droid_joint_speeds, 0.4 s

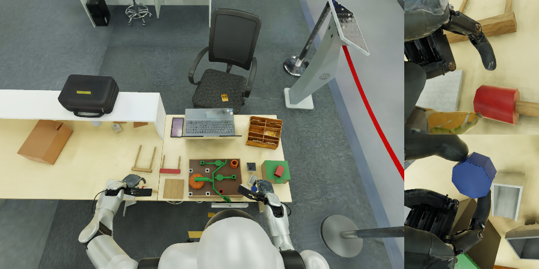R joints -3 -6 4 -104 66 34 19, 342 -252 70, 8 19 -98, 99 -15 5, 34, tips 27 108 126, 18 149 136, 2 107 74, -20 110 78, -39 109 74. L joints -42 44 -51 -54 -30 -15 -24, 389 401 40, -24 -14 -96, -96 16 22, 49, tips 55 -104 119, 62 -160 129, 28 -105 68, 7 -114 72, -12 -119 68. Camera 79 48 1291, 46 -1 -89, -4 -100 -1

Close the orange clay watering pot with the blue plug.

[-0.31, 0.12, 0.09, 0.14, 0.01, 0.17, 0.10, 1.00, 0.000, 0.000, 0.000, 0.000, 0.000, 0.000, 0.000, 0.000, 0.000, 0.000, 0.000, 0.000, 0.000, 0.000, 0.000, 0.00, 0.00, 0.00, 0.00, 0.00, 0.00, 0.00, 0.46, 0.000, 0.000, 0.000, 0.000, 0.000, 0.000, 0.000, 0.000, 0.000, 0.000, 0.000, 0.000, 0.000, 0.000, 0.000]
